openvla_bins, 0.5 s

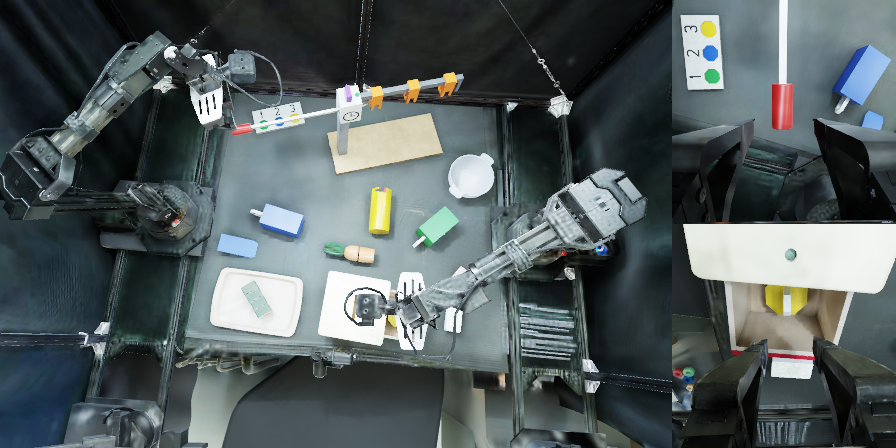R 158 200 894, 0 28 96, 6 -96 28, 35. L -228 -232 869, 29 27 92, 22 92 -33, 43. Camera 1054, 0 -27 -96

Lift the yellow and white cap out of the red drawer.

129 130 137 130 128 127 140 128 128 128 128 128 128 174
